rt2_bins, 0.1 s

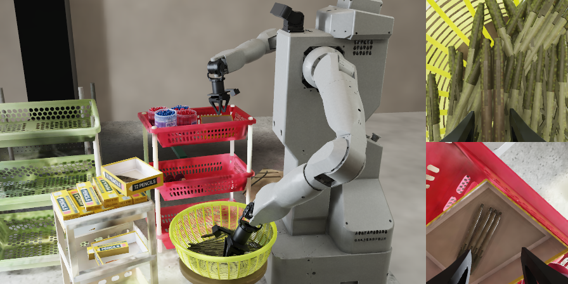R 328 -345 678, -12 11 -99, 64 77 1, 48. L 390 341 319, 48 0 -88, -2 -100 -1, 33. Camera 588 1736 1286, -10 -93 -34, -99 11 0

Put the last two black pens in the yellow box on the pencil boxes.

0 128 128 128 128 128 128 117 128 128 128 128 129 128 184
